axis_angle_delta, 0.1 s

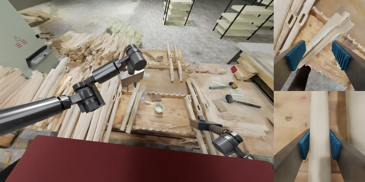R 311 -414 40, 50 1 -87, 1 -100 -1, 29. L 438 86 242, 12 8 -99, 57 -82 1, 52. Base. Head 6 54. Camera 59 7 736, 58 6 -81, 10 -100 0

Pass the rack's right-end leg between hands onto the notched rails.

right position: -0.3 0.1 0.8; rotation: -0.56 0.69 0.45 0.9; gripper: 0.0
left position: 0.0 0.0 0.0; gripper: 5.2
base: 0.0 0.0 0.0
head: 0.0 -0.1
